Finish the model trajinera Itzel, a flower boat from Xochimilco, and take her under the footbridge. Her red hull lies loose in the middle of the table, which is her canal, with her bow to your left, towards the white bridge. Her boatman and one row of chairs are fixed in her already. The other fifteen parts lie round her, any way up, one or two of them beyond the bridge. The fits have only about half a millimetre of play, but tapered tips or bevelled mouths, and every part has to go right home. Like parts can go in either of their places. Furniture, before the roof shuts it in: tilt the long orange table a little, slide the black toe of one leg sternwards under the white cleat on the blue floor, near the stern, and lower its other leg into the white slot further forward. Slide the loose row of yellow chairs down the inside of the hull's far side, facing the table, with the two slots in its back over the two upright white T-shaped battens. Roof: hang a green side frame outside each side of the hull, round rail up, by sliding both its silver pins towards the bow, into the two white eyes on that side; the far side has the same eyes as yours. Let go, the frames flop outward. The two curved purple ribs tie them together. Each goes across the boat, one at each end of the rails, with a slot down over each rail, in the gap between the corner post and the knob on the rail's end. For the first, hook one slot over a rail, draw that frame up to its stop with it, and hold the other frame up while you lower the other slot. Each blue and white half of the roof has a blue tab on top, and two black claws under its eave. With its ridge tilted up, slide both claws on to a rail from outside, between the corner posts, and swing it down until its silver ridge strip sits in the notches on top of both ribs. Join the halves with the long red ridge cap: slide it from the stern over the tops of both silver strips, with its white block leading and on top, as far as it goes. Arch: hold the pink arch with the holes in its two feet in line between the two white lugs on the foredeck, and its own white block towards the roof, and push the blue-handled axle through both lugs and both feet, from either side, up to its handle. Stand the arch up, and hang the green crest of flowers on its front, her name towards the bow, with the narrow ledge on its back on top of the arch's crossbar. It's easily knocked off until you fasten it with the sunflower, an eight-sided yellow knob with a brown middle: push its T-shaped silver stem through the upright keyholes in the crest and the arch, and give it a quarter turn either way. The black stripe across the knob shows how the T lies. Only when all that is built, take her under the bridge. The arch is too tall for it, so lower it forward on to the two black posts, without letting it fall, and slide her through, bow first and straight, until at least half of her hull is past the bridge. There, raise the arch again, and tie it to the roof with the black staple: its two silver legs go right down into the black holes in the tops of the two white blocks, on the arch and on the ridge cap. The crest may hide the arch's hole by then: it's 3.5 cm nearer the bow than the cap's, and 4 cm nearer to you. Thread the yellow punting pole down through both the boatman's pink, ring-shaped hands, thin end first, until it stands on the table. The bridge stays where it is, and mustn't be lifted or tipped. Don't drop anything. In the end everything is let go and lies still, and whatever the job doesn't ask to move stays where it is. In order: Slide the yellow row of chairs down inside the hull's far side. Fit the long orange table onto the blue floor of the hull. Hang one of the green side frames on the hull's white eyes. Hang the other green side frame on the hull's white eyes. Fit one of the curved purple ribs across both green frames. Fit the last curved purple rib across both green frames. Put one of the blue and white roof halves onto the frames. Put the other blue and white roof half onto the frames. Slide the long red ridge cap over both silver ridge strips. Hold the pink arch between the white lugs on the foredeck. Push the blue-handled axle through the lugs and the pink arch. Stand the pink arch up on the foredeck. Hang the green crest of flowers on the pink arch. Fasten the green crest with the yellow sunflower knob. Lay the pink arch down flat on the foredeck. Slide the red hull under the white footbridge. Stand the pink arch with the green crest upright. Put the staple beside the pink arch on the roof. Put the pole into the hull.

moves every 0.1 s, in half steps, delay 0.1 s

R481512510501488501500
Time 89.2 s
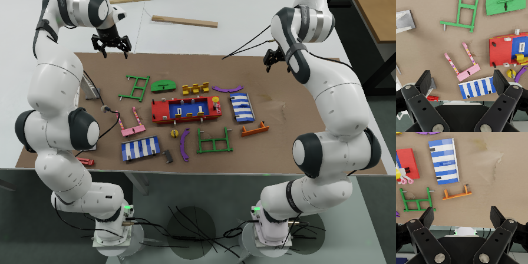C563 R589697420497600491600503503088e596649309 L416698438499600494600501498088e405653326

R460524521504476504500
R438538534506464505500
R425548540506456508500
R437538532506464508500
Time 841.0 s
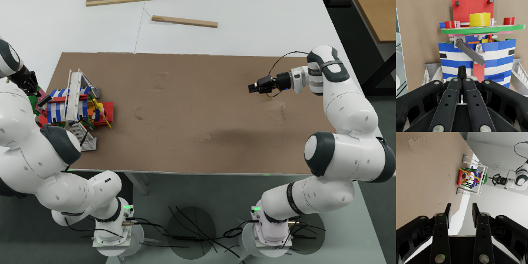C563 R561713411405532495470408477036e604648305 L332716400500600498492502600001e399647301

L475524510503488500500
L481522510503490503500
L485516508503490503500
L488514505503492503500
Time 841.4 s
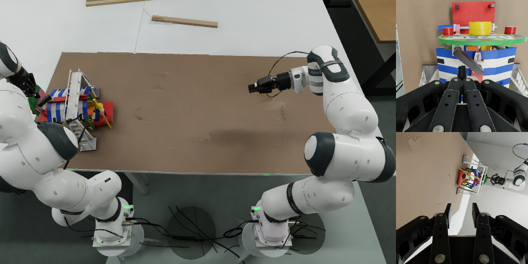C563 R561713411405532495470408477036e604648305 L329720401501600498489502599000e397647304

L492516503503492503500
L492518503504494504500
L493520502504494504500
L494520500504494504500
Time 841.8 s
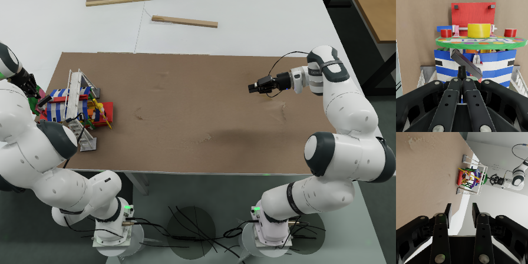C563 R561713411405532495470408477036e604648305 L328721402502600498488502599000e396648304

L496514499504494504500
L496508499503494503500
L497506497503494503500
L496504499503494503500
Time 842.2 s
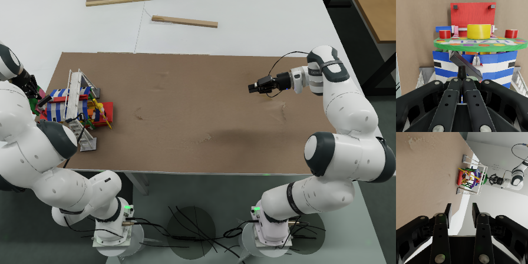C563 R561713411405532495470408477036e604648305 L328723402502600498488502599000e396648305

L496504499503494503500
L497504497503494503500
hold
L503500497
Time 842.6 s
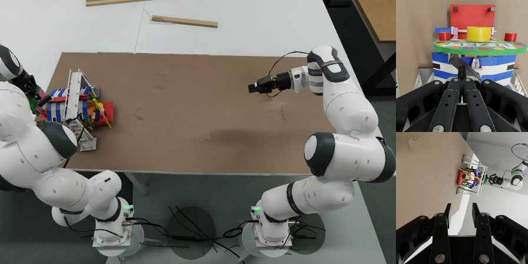C563 R561713411405532495470408477036e604648305 L327724402501600499486501599000e396648304

L505496497
L505494497
L505496497
L503498497
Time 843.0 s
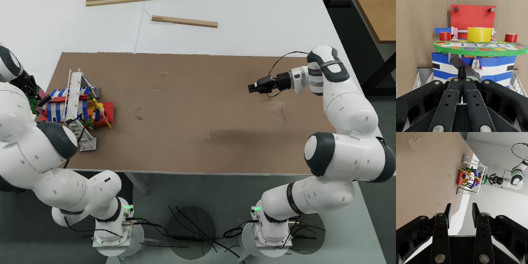C563 R561713411405532495470408477036e604648305 L327724402500600499485501599000e397648304

hold
hold
hold
hold
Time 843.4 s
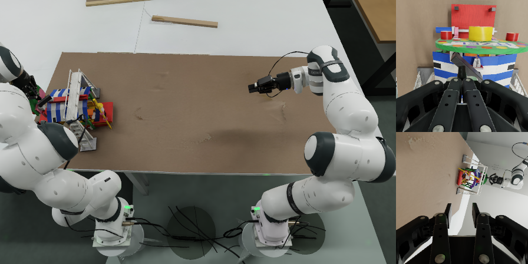C563 R561713411405532495470408477036e604648305 L328724401500600499485501599000e397647303

L497508503
L497514503
L497514503
L499516501
L497516503
L497514503
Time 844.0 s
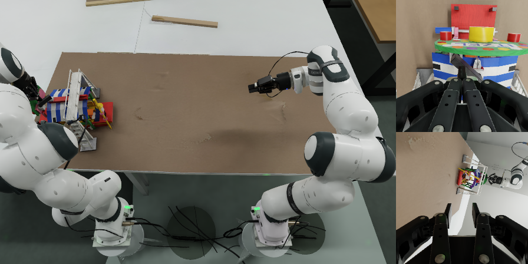C563 R561713411405532495470408477036e604648305 L328725401500600500485500599000e397647303

L497514503
L497512503
L497512503
L497510503
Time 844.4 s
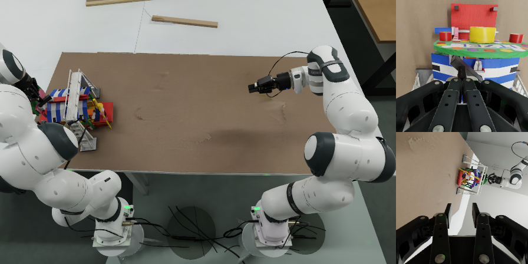C563 R561713411405532495470408477036e604648305 L328727401500600500485500599000e397647303

L497512503
L497512503
L497512503
L497512503
L497512503
L499512501
L499512501
L499512501
L499512501
L499512501
L499512501
L499512501
L499512501
L499512501
L499490501
L499470501
L504442501
L513412501
L539390495499502499516
L564376488499500499516
